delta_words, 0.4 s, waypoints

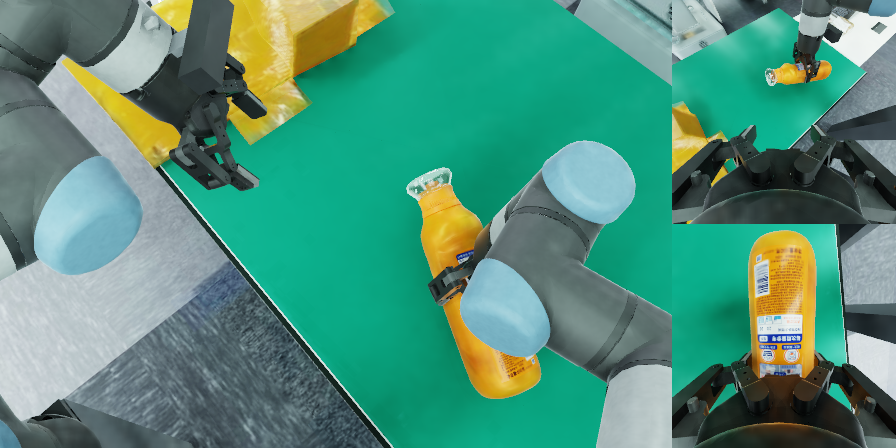R 174 734 248, -17 99 -1, -91 -16 -39, 80. L -89 540 341, 52 85 -5, -3 -4 -100, 85. Camera 841, 0 91 42, 100 0 0

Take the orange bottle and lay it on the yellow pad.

R left 38 up 70 away 39 tipaway 24 ccw 19 tipleft 24 close 40 L right 34 down 7 away 25 tipnear 1 cw 3 tipright 23
